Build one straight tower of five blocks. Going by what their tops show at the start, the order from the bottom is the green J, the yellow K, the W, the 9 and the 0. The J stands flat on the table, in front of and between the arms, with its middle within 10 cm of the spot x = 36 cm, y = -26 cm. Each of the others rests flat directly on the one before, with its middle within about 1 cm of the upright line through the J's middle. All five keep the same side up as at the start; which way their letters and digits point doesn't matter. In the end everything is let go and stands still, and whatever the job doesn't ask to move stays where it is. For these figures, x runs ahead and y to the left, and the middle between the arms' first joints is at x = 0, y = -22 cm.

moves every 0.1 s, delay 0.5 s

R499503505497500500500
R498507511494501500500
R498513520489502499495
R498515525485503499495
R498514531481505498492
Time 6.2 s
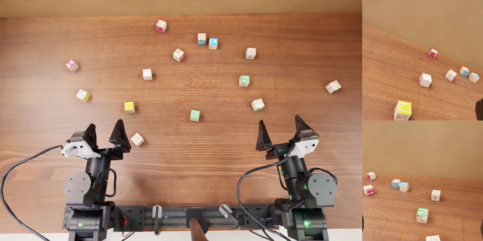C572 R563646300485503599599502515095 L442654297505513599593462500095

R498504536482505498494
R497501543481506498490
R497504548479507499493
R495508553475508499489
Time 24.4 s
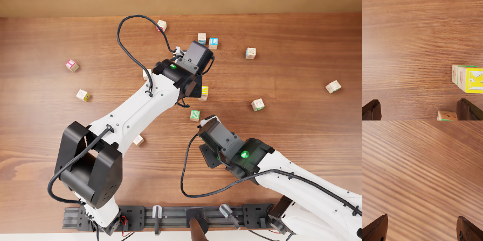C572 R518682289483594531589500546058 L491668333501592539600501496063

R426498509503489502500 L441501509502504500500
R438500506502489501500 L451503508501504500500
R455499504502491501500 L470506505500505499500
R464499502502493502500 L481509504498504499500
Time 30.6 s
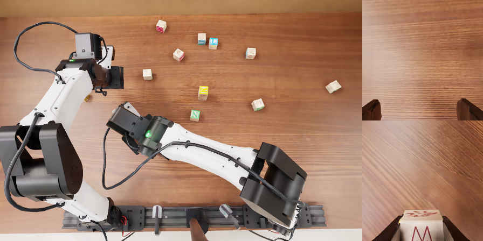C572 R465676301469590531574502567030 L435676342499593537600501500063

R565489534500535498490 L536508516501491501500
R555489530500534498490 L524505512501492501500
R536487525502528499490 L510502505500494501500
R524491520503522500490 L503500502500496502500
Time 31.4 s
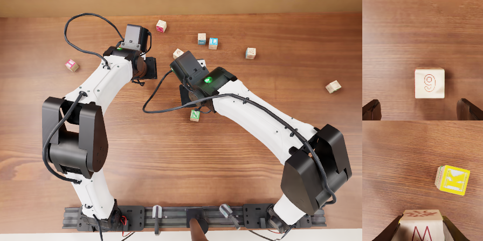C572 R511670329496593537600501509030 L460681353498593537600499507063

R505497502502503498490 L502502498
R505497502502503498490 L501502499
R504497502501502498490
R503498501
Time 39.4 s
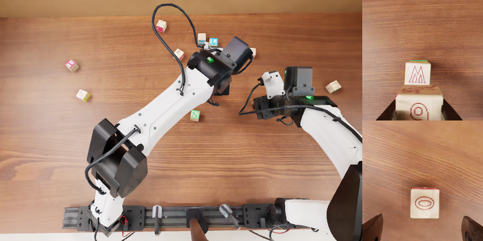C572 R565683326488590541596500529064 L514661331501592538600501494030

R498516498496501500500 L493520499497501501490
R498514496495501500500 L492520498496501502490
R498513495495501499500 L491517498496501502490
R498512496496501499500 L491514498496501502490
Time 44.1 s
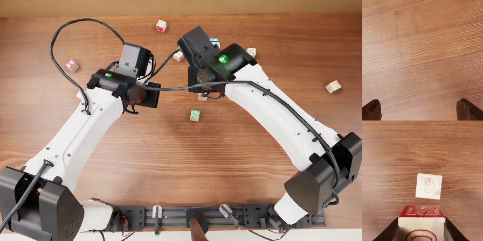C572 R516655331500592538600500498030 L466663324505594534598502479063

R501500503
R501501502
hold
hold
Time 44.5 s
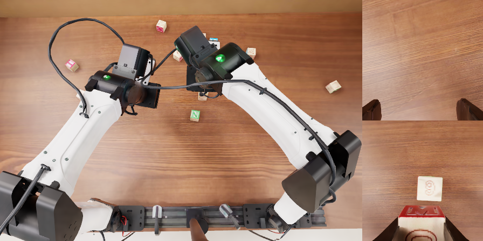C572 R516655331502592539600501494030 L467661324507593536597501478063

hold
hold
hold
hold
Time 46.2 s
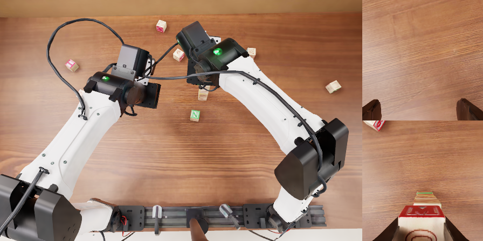C572 R517659339504591541599501489030 L467661324508593537597501478063

R505512497497499499490
R506512497497499499490
R505512497498499499490
R504509497
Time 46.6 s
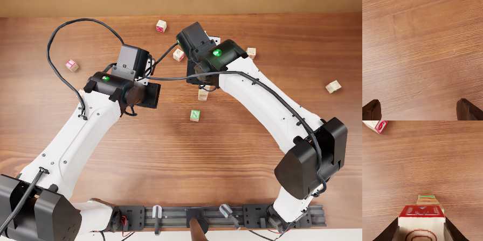C572 R516660339503591541599501489030 L467661324508593537598501478063

R502505497
hold
hold
R499497499
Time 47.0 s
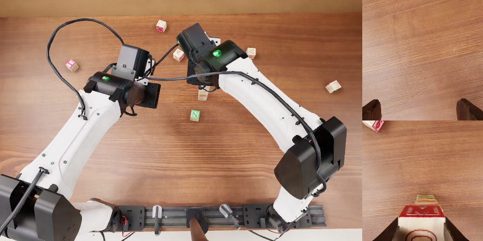C572 R517662339504591541599501489030 L467661324508593537598501478063

R499497499
R499497500
R499497500
R500496500
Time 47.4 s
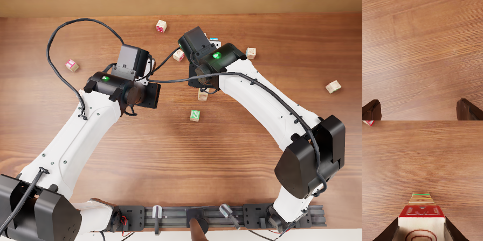C572 R518664338505592539599499490030 L467661324508593537598501478063

R500497500
R500497500
R500497500
R500497500500500500536
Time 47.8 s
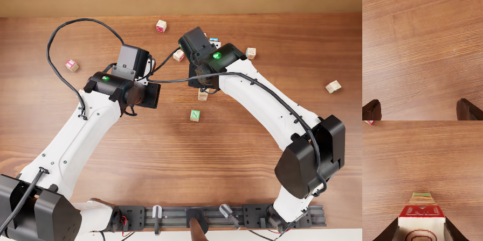C572 R518664338504592539600499490030 L467661324508593537598501478063

R500497500500500500536
R500497500500500500522
R500497500
R500497500
R500497500
R499496501
R499497501
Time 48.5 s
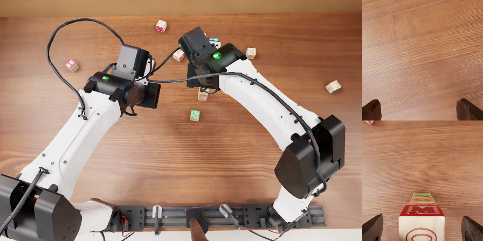C572 R518664338504592539600499490064 L467661324508593537598501478063

R499482500503500502500
R499468497505500503500
R498452492506500503500
R497442489506500503500
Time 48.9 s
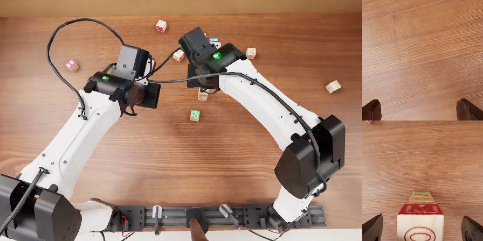C572 R518664338505592538600499490064 L467661324508593537598501478063

R499448489504500502500
R499459490503501501500
R509482494
R518499498501501500500
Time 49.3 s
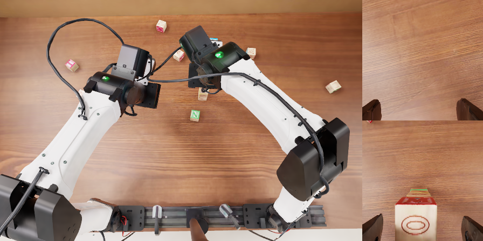C572 R519662337505592538600499490064 L467661324508593537598501478063

R531514499499501499500
R539527498497500497500
R533530497495499497500
R522528496495497497500
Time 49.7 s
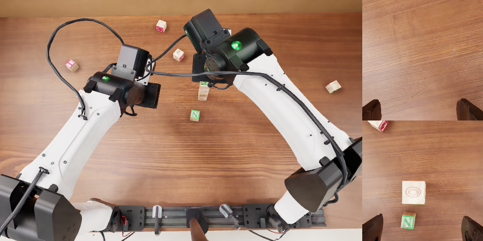C572 R521644333502591541600501491064 L467661324508593537598501478063

R509519497496497498500
R503513496497497499500
R500510497498498499500
R500510497
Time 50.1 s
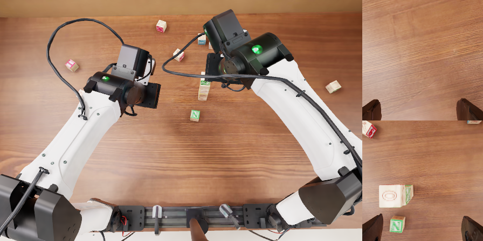C572 R530645333503590543599502488064 L467661324508593537598501478063

R500509498
R500509498
R500508498
R500506499
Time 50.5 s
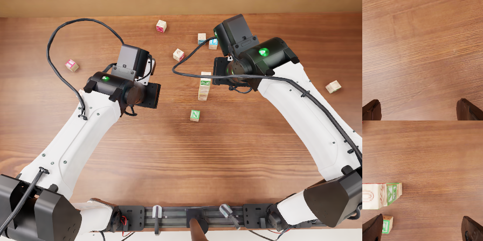C572 R534648332504591541599501489064 L467661324508593537598501478063

R500503499
hold
hold
hold
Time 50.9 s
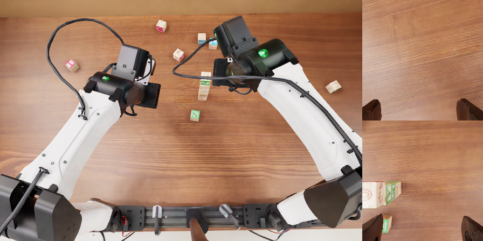C572 R534650332504592540600500490064 L467661324508593537598501478063

hold
hold
hold
hold
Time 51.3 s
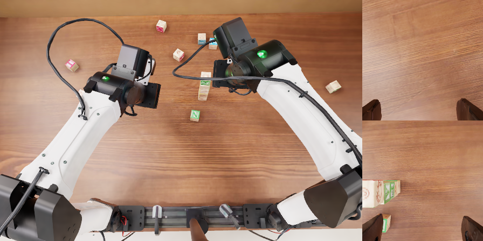C572 R534651332504592539600500490064 L467661324508593537598501478063

hold
hold
hold
hold
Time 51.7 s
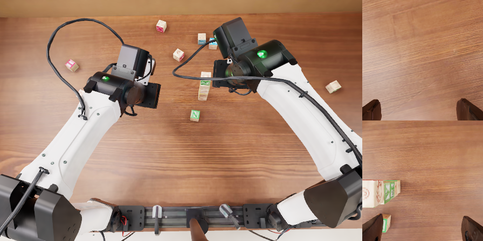C572 R534651332504592539600500490064 L467661324508593537598501478063

hold
hold
hold
hold
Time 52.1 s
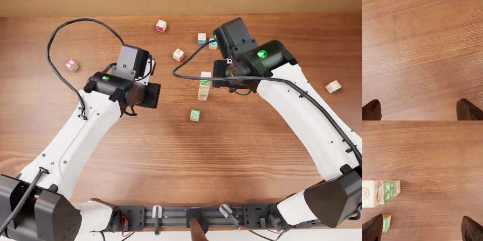C572 R534651332504592539600500490064 L467661324508593537598501478063

done
